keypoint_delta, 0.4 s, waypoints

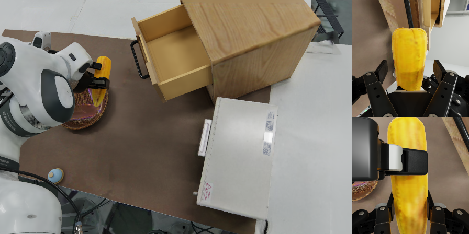R -363 611 366, 5 94 34, 99 -1 -13, 43. L -362 603 410, 90 42 -12, 42 -91 -5, 79. Camera 925, -16 92 36, 98 18 0

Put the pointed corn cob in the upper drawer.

R602466568511501486431502511 L399440505498517501487511504
